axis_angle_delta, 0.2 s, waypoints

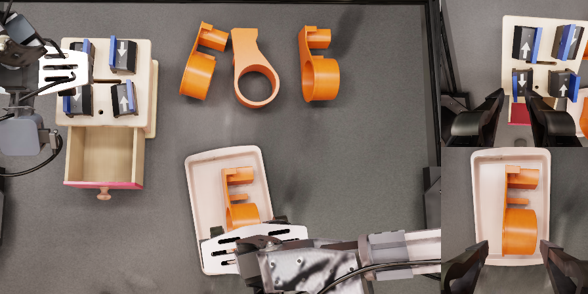R -18 -47 101, 16 8 -98, 15 -99 -6, 62. L 194 235 178, 0 0 -100, 4 -100 0, 28. Camera 0 3 833, 16 -2 -99, 0 -100 2

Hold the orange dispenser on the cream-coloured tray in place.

right position: 0.5 -0.4 -0.4; rotation: 0.69 0.34 -0.64 1.5; gripper: 6.3
left position: 0.0 0.0 0.0; rotation: -0.29 -0.53 0.80 0.1; gripper: 2.8
